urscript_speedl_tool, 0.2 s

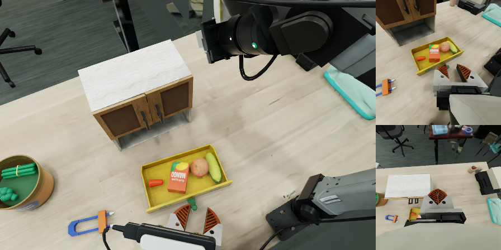R 46 333 369, -30 67 68, 92 0 40, 0. L 23 603 67, 20 54 82, 98 -5 -20, 39. Camera 659, 0 89 46, 100 0 0

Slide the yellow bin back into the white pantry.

speedl(in_tool([0.000, 0.000, 0.000, 0.00, 0.00, 0.00]), a=5) # right
rq_move(255) # right
speedl(in_tool([-0.008, -0.020, 0.066, 0.06, -0.02, -0.01]), a=5) # left
rq_move(164) # left
